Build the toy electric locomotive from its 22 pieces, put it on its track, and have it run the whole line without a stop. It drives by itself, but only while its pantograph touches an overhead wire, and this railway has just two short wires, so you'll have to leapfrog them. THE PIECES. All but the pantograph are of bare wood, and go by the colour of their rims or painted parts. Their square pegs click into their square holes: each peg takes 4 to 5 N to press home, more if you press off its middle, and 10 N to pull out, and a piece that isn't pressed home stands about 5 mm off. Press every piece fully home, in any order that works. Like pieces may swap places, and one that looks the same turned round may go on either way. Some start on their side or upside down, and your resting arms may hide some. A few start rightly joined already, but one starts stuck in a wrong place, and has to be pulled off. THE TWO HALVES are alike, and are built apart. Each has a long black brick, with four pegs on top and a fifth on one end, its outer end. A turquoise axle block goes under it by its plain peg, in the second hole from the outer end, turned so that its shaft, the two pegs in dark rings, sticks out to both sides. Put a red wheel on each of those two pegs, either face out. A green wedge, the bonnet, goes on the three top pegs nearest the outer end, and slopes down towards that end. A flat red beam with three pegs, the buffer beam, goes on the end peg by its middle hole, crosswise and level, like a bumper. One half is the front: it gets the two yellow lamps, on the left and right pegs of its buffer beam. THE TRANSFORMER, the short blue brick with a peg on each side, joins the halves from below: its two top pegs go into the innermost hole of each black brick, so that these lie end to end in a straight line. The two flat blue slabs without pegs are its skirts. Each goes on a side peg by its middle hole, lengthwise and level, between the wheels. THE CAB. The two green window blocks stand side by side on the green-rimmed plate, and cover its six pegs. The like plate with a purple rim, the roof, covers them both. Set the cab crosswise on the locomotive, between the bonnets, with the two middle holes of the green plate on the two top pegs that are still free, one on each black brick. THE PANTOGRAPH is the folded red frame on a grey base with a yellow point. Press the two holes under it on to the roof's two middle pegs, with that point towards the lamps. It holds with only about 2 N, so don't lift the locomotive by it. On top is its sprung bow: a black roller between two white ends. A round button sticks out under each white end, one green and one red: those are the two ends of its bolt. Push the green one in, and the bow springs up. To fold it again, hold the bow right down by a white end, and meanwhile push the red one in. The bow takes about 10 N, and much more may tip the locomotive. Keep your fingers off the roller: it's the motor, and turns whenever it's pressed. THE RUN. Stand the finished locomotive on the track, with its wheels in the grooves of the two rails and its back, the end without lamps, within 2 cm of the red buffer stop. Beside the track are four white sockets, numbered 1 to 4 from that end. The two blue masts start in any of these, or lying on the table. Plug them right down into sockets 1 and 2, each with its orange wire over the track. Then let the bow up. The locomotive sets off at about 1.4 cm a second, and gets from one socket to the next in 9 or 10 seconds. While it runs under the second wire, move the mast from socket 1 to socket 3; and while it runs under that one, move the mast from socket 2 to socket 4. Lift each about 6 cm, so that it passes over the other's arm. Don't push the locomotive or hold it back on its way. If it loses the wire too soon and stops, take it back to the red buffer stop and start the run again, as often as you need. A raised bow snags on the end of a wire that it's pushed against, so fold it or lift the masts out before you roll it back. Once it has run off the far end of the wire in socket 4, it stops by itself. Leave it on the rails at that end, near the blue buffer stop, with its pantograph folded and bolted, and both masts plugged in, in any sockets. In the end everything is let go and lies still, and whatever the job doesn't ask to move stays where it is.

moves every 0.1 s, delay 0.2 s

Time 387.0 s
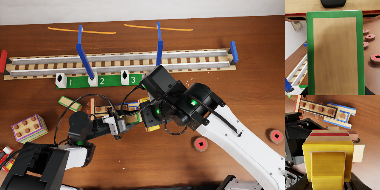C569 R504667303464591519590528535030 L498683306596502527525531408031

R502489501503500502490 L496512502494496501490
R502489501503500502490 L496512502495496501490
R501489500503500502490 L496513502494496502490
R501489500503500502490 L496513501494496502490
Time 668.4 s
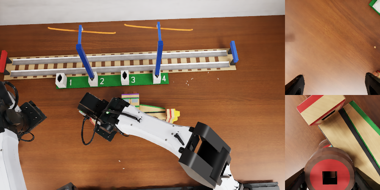C569 R471707305482597514554498584050 L412678301484594529573492568070

R508518494496499496490
R504506497498499499490
R500494500500499502490
R500495500
R501496500
R500495500
R501496499
R501496500
R500495499
R501496499
R501496500
R501496499
R501496499
R501496500
R501496499
R500496499
R500497499500500501490
R500499500
R500499500500500500519
R500499499500500500519
R499499500500500501516
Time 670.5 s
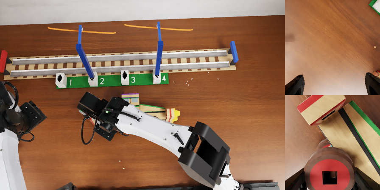C569 R471706305482597514554498584051 L412678301484594529573492568070

R499498500
R499498500
R499498500
R499495500
R500492499
R501485499501500502500
R502478498502500503500
R502468498502500504500
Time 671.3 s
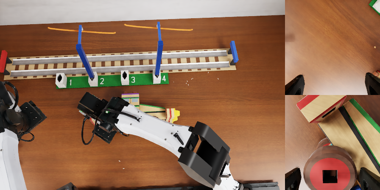C569 R472707305483598513554498584068 L412678301484594529573492568070

R502459497503500505500
R503456498502501504500
R503457500502501504500
R509466503501502503500
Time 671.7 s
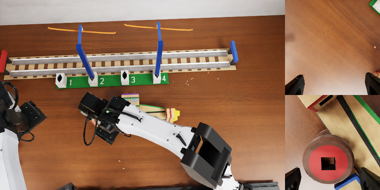C569 R475704303487598511554498584068 L412678301484594529573492568070

R518474504499503501500
R528479503498504499500 L502499502500500499510
R536483503496505498500 L503498504500501499510
R534486503496505498500 L504498505499502499505
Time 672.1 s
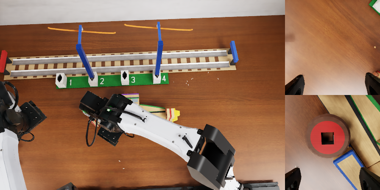C569 R480700301492599508555498584068 L412678301484594529573492568072

R537490499495504497500 L507496508499503499500
R539492495494504496500 L508493510500504499500
R545492493493504495500 L509489514501504499500
R532490496495503498500 L507489512501503499500
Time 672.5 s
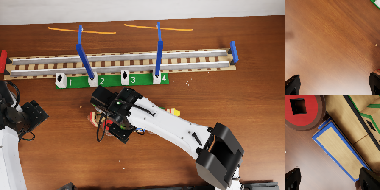C569 R491699301500600503560498580068 L413680301486596526574492567079

R532490494495503498500 L511489514501504499500
R535491490493503497500 L514489516500505498500
R543491488492504496500 L517487519500506498500
R529491494495503499500 L512489515501504498500
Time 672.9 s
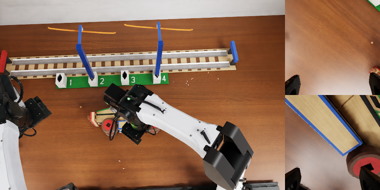C569 R503699298509599494564499577068 L416679304488596525577493564079

R527491494496503500500 L519489520500506498500
R530491492495504499500 L527488525499509497500
R531491492495504498500 L528488526499509497500
R526493501499506501500 L531489525499509497500
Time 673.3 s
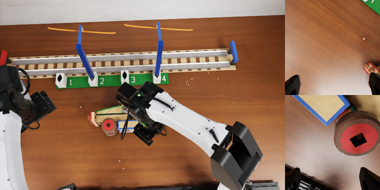C569 R513699295515598486568500574068 L421677309492597523581493558079

R521495506502507502500 L534489524498509497500
R522495510504508502500 L539490527498510497500
R516495509504506502500 L528492520499507497500
R515495515507507502500 L530493517500507497500
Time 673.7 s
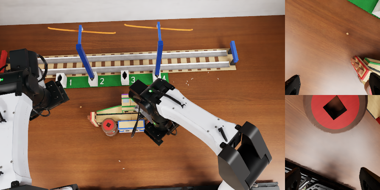C569 R522698295517597481573500569068 L431675316497598519587493548079

R515497521509509503500 L535492517499508497500
R518497526512512502500 L543493520498510497500
R516496519510509501500 L533495515499507498500
R515494520511509501500 L533496512499507498500
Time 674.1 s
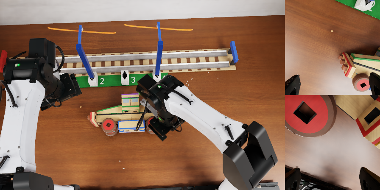C569 R525699299514598484578499563068 L441674322501599516592493539079

R515495524512510501500 L537494511498507498500
R518494529514512501500 L544495514498509498500
R516494521511510500500 L534497511498507498500
R517493521511510500500 L534499507498506498500
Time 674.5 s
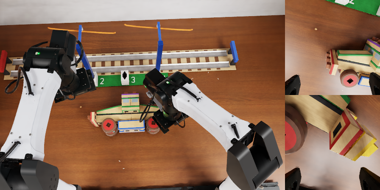C569 R528700306511599492584495554068 L452674325504599512595493530079

R518493524512511501500 L538500505497507498500
R521492529514513501500 L546502505496509498500
R518491520511510500500 L535501504497507498500
R520491520512510499500 L534505501496506499500
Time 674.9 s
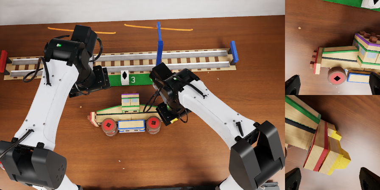C569 R531700313509600501589491545068 L463675327506600507597493521079

R524490526514512499500 L536508498494506500500
R529489531516514498500 L543512498493508501500
R526489524512512497500 L532510498495506500500
R530488525514513496500 L530511496494505501500
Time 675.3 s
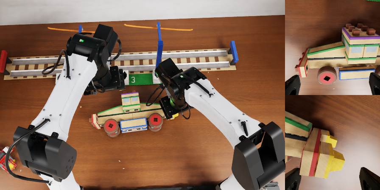C569 R533700319506599508593491536068 L474679327506600500599494513079

R534486531517516497500 L532512494493505501500
R536486530516515496500 L530513495494505501500
R540484529516517495500 L526518493495504501500
R543482531518518495500 L519519494497503501500
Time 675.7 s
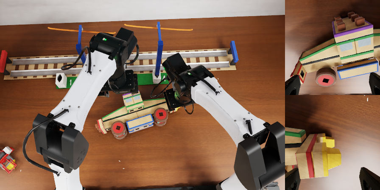C569 R536700326506598517596490525068 L483684326503600491600497505079

R545479531518519495500 L513519495
R548476527517519495500 L508522493497500501500
R545472518513514497500 L504516493496500501500
R535469508509508501500 L503510494497500501500
